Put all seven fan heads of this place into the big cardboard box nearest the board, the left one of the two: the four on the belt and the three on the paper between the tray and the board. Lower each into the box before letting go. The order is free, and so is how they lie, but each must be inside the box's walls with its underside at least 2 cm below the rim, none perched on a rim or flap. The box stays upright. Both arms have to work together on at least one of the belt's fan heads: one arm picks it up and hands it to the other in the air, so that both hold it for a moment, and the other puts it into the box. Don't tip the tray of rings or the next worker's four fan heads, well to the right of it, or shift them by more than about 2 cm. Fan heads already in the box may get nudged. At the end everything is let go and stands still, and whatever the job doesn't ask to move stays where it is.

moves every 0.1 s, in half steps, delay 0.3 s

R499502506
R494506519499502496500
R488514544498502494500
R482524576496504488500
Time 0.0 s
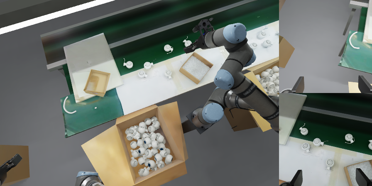C572 R576711387469587539581502559088 L357713237472587540581499559087

R480536613494506485500
R481556647491508482500
R487582682489510478500
R503610713485512476500
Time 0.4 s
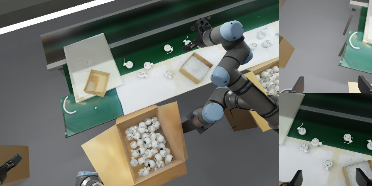C572 R575713391472588538581501558088 L357713237472587540581499559087

R525644742482512476500
R527620692484510482500
R552648704482510483500
R580680715480512483500
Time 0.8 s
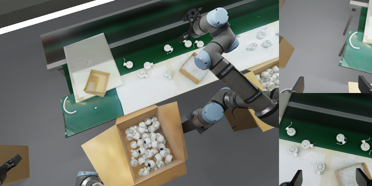C572 R573721412481592535584496555088 L357713237472587540581499559087

R571650670483508488500
R600686685480510487500
R581642634486506491500
R613682650483508490500
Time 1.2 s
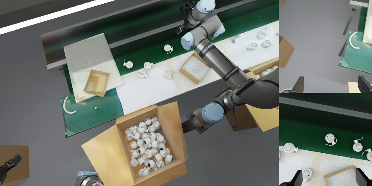C572 R578739437491595529586493551088 L357713237472587540581499559087

R590642610487506492500
R625688626482508493500
R600646592486506495500
R636692603482508496500
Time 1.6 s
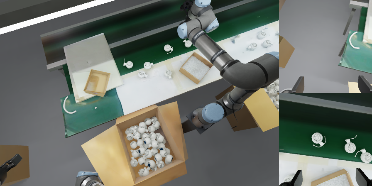C572 R589759456496597522587493549088 L357713237472587540581499559087

R667730602479508496500
R640694580483508498500
R664720571482508499500
R621662547487506500500
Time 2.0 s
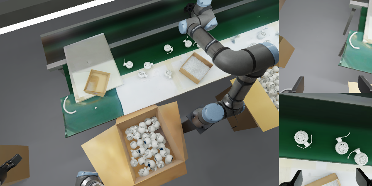C572 R603779469499599515588494547088 L357713237472587540581499559087

R637682539486506501500
R645692529486506501500
R650698519486506501500
R637682509486506501500
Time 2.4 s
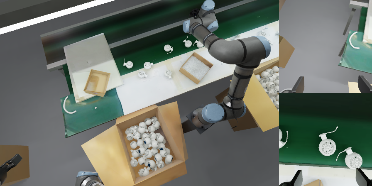C572 R621804478501600508590496544088 L357713237472587540581499559087

R608642504490504500500
R570594500493504500500
R540556500
R520530500
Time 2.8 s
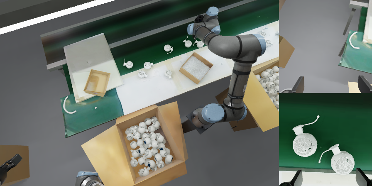C572 R637826481500600502591499542088 L357713237472587540581499559087

R511514502
R506508501
R503504500
R501500502
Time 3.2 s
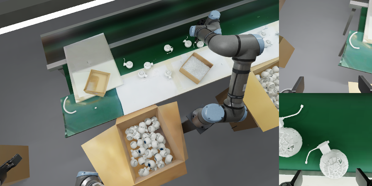C572 R644835480500600499591500541088 L357713237472587540581499559087

hold
hold
hold
hold
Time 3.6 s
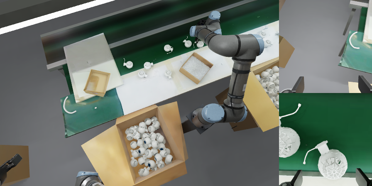C572 R645836480500600499591500541088 L357713237472587540581499559087

hold
R506506495
R514512492
R514524492
R514534492
R511544494
R506548495
R505550496
R503552498
R503552498
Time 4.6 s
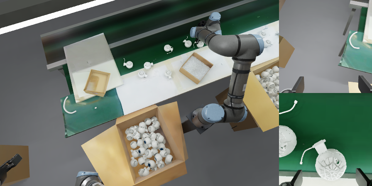C572 R646839480500600500591500541088 L357713237472587540581499559087

R502552499
R500544497500500500460
R500538497500500500460
R502526499500500500460
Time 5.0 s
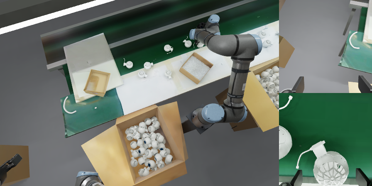C572 R646844480500600500591500541088 L357713237472587540581499559087

R500518497
R500512497500500500460
R502508499500500500460
R500496497500500500460
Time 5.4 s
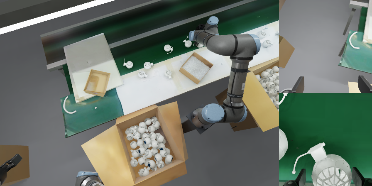C572 R646848480500600500591500541071 L357713237472587540581499559087

R502484496500500500460
R502472496500500500460
R502460496
R502452499
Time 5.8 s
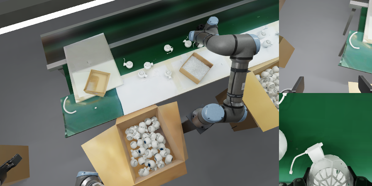C572 R646849480500600500591500541061 L357713237472587540581499559087

R502450499
R502450499
R502450499
R502450499
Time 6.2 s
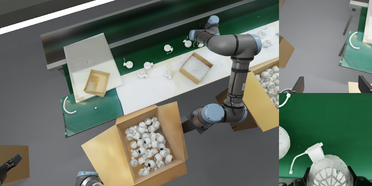C572 R646845480500600500591500541061 L357713237472587540581499559087

R502450499
R500450500
R500448500
R501448502
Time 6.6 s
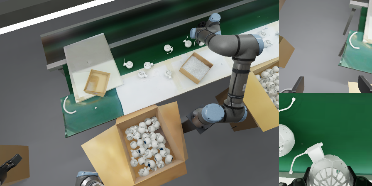C572 R646839479500600500591500541061 L357713237472587540581499559087

R501448502
R501448502
R501448502
R501448502
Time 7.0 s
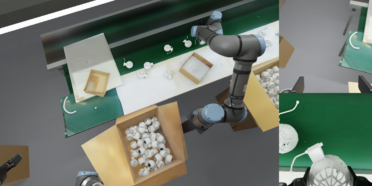C572 R646833479500600500591500541061 L357713237472587540581499559087

R501448502
R500458500
R500468500
R500480500
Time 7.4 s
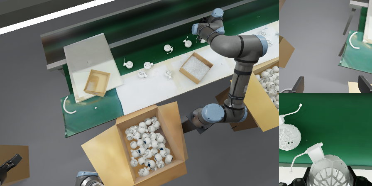C572 R646828479500600500591500541061 L357713237472587540581499559087

R501488502
R501492502
R501494502
R501496502
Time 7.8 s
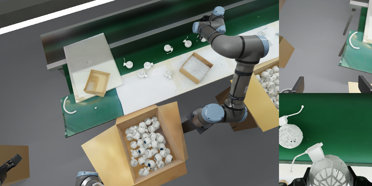C572 R646824479500600500591500541061 L357713237472587540581499559087

hold
hold
hold
hold
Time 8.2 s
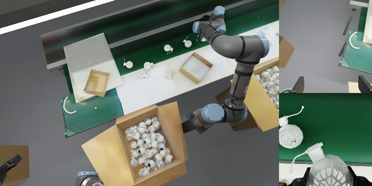C572 R646823479500600500591500541061 L357713237472587540581499559087

hold
R492500499500498500490
R465496497500494500490
R423492491500488500490
R370486483498482501490
R315480471500474500490
R267472453500466500490
R305478457500472500490
R275474437500466500490
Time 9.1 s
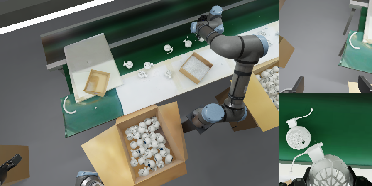C572 R639822479500600500589500545061 L357713237472587540581499559087

R245470412500462500490
R291476422500468500490
R257472390500460500490
R321480412500470500490
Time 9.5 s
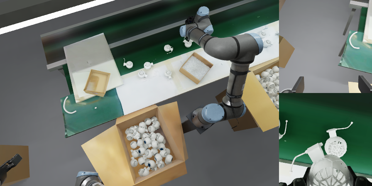C572 R613819474500600500583500556061 L357713237472587540581499559087

R280476375500462500490
R251472332500454500490
R293478356500462500490
R269476311500454500490
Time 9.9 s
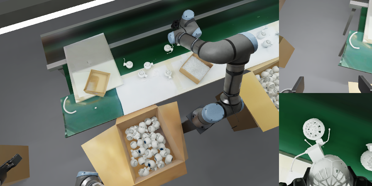C572 R586815463500600500573500568061 L357713237472587540581499559087

R335482354500464500490
R313480305500456500490
R363486348500466500490
R341484297500456500490
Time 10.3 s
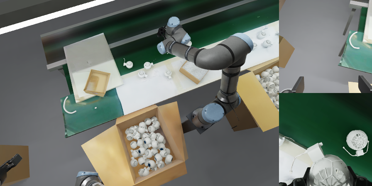C572 R559812445500600500561500580061 L357713237472587540581499559087

R334482247500448500490
R367486284500456500490
R369486243500448500490
R413492308499462498490
